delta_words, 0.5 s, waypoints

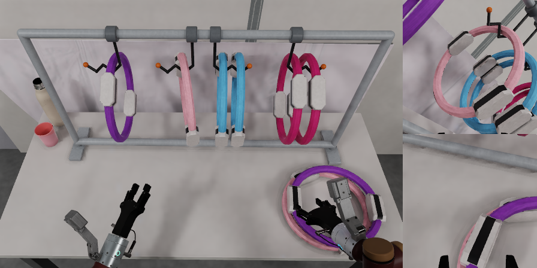R 295 861 415, -26 58 77, 95 2 31, 55. L -175 809 445, 34 -19 92, 66 -64 -38, 55. Camera 1008, -1 79 62, 100 1 0

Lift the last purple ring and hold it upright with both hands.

R right 3 down 14 near 7 tipnear 1 ccw 2 open 1 L right 0 open 1
